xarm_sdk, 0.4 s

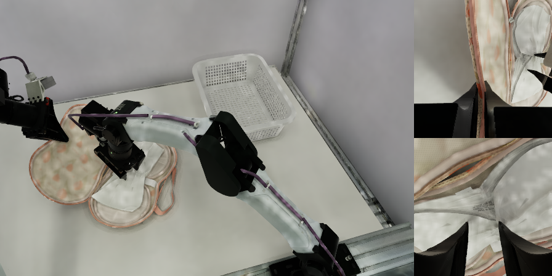R 364 88 45, 30 22 -93, 59 -81 0, 40. L 463 238 128, 29 -58 -76, -47 -78 41, 5. Camera -122 -15 724, 62 -16 -77, -26 -97 0
right.set_servo_cartesian([363.7, 88.3, 45.5, 179.9, -21.5, 36.4])
right.set_gripper_position(400)
left.set_servo_cartesian([463.0, 237.6, 128.5, 151.5, -30.2, -16.1])
left.set_gripper_position(46)

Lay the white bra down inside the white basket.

right.set_servo_cartesian([369.1, 83.5, 29.8, 179.8, -21.0, 36.5])
right.set_gripper_position(406)
left.set_servo_cartesian([465.1, 239.5, 128.3, 152.6, -30.8, -16.1])
left.set_gripper_position(0)
